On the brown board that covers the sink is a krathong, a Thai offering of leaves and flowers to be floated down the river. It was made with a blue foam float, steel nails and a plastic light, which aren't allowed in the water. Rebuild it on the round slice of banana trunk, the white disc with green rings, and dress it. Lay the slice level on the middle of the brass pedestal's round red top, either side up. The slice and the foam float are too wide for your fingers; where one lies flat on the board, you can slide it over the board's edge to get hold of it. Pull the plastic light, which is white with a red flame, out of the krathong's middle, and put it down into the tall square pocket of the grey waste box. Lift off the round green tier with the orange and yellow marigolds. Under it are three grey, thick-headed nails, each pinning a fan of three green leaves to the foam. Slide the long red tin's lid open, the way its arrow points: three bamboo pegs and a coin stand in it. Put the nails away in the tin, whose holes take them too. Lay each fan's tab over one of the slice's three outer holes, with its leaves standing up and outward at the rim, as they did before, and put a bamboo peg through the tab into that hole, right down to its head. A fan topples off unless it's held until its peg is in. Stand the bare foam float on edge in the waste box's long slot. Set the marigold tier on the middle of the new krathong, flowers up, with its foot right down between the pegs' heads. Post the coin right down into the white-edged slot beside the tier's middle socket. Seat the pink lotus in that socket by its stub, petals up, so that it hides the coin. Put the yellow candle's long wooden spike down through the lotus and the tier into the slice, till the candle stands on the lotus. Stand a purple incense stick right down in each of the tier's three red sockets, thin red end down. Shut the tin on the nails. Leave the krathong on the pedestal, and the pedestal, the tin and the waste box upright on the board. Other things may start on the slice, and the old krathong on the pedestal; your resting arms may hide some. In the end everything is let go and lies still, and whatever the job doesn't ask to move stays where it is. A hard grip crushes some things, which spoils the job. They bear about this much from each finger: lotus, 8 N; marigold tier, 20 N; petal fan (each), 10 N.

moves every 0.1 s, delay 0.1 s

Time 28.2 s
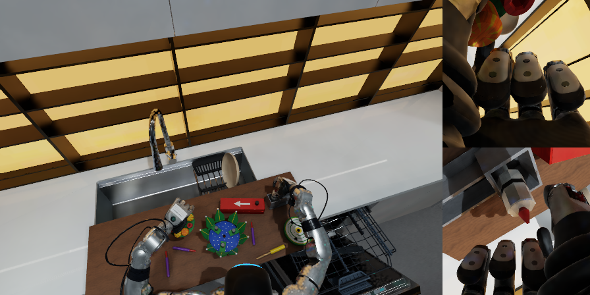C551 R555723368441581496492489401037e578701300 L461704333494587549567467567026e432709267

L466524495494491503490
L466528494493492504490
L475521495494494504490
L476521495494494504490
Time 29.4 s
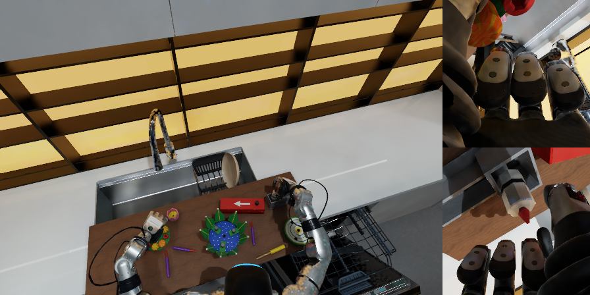C551 R555723368441581496492489401037e578701300 L433727328480594526549486586026e433715260

L479525492492495503490
L478527492492495503490
L481523493493496503490
L487516494495498503490
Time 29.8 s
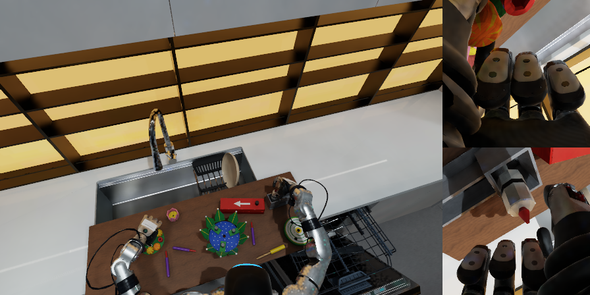C551 R555723368441581496492489401037e578701300 L426734327478596519544492590026e434715260

L490514495495499503490
L492513496496499502490
L492513496496499502490
L493511496497499502490
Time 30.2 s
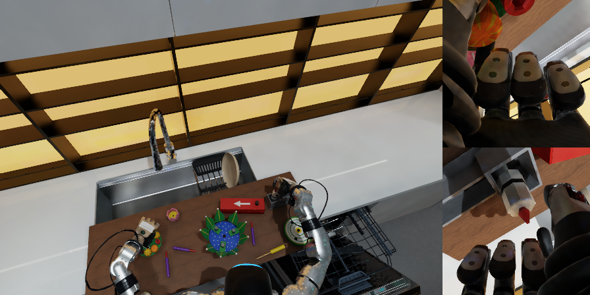C551 R555723368441581496492489401037e578701300 L423739326477596515542496591026e434716261

L494510495497499502490
L495510496497500502490
L496508496497500502490
L497508496497500502490
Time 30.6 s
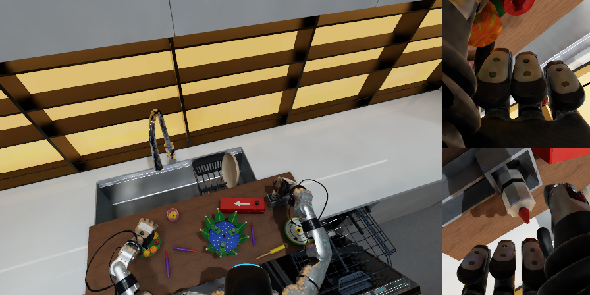C551 R555723368441581496492489401037e578701300 L421741325476596514540497591026e434716261

L499507497498501502490
L499506497498501502490
L499505497498500502490
L499503497
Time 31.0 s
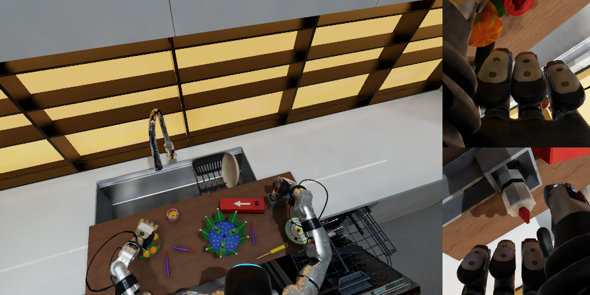C551 R555723368441581496492489401037e578701300 L421743325476596513540497591026e434716261

L499502497
L499502497498501502490
L499502497498501502490
L499501497
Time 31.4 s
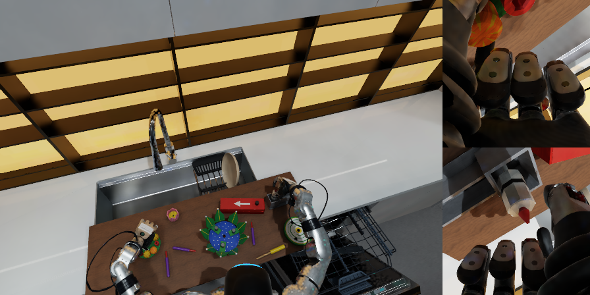C551 R555723368441581496492489401037e578701300 L421743325476596513540498592026e434717261

L499501498
hold
hold
hold
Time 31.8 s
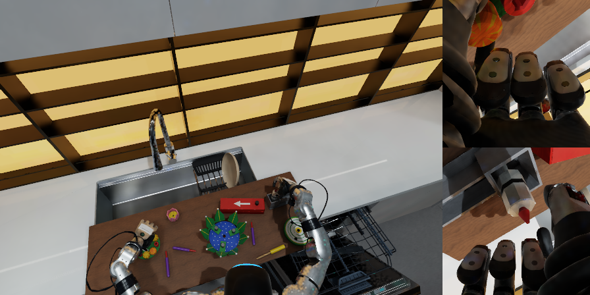C551 R555723368441581496492489401037e578701300 L420743325475596512541500591026e434716261

hold
R497500499501497499500 L500499500500500500516
R494500498502494499500 L500498500500500500516
R488501495504488497496 L501499500500500500508
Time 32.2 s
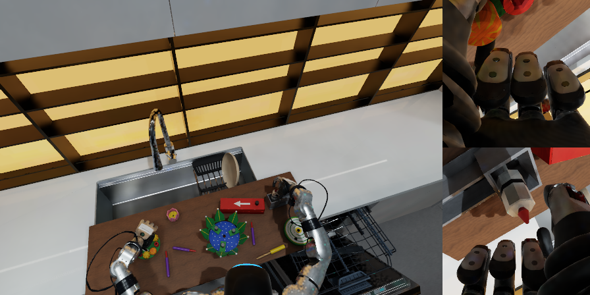C551 R554723368441581495493489401037e578701300 L420743325474596512541500591030e434716261

R484501493505484496500
R480500492506481495500
R479501491507479494500
R479502491507478494500 L502495499
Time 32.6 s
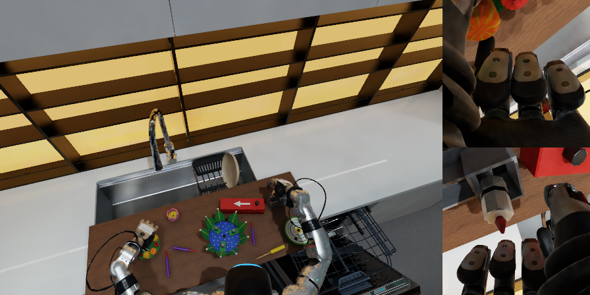C551 R549723366446584489512495401037e579702299 L420743325474596512541500591034e434716261

R477502491507477494500 L503491499
R478503491507478494495 L504483498
R479503492507480495495 L505477498
R485500495505486497500 L504482499
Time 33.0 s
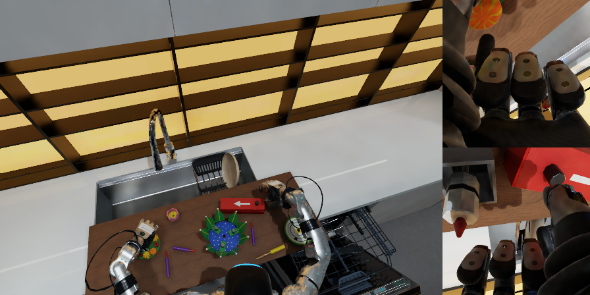C551 R541725362456588483537500407033e578703300 L421739324474596511541501591034e433715260

R489505496504490498500 L504487500
R491508498503492498500 L502491499
R491510498503493498500 L501491499
R493510498501494499500 L501493499
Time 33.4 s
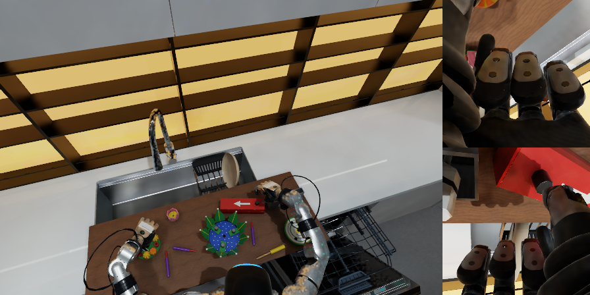C551 R537727361461590481549503413032e577704300 L423735324474596511541500591034e433713259

R496509499501497500500 L500495500
R497509499 L500497500
R498509499
R496508499500498500500
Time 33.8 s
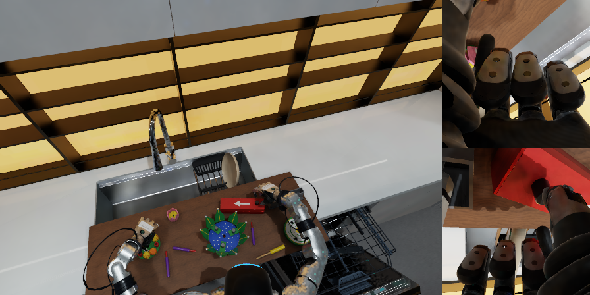C551 R537730360463591481551503414032e576705300 L423734324474596512541500591034e433712259

R496506499
R497504500
hold
hold
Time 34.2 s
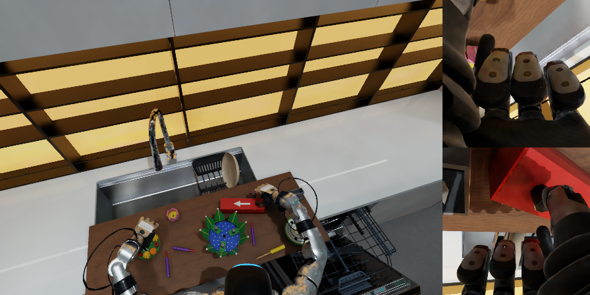C551 R536732360463591481553503415032e576706300 L423734324474596512541500591034e433712259

hold
R498500500
hold
hold
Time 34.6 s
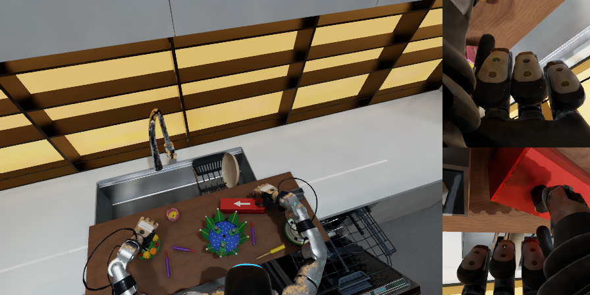C551 R536732360463591480553503415032e576706301 L423734324474596512541500591034e433712259

hold
R499503500
R497506501
R498509501
R500511501
R501510500
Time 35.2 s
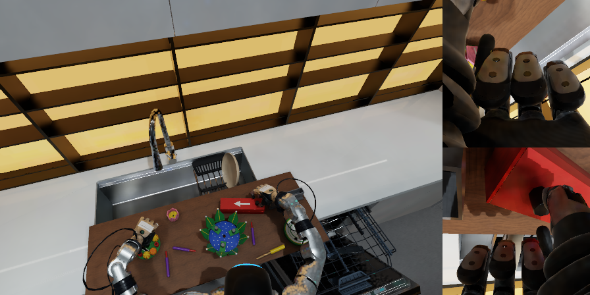C551 R535734361463591481553504415032e575707301 L423733324474596512541500591034e433712259

R500509500
R500506500
R500507500
R501508500
